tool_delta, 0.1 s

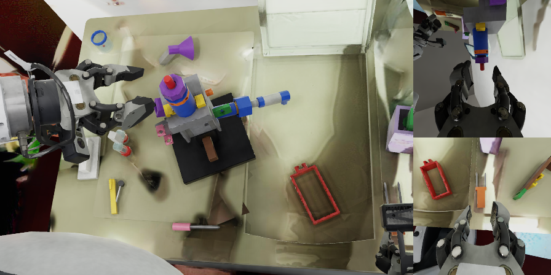R 143 810 98, 0 72 70, 100 0 0, 43. L -217 531 272, 81 52 28, -29 -5 96, 44. Camera 847, -21 92 34, 97 23 0

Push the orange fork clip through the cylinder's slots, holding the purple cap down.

R501500509500500499501 L500500500500500500501
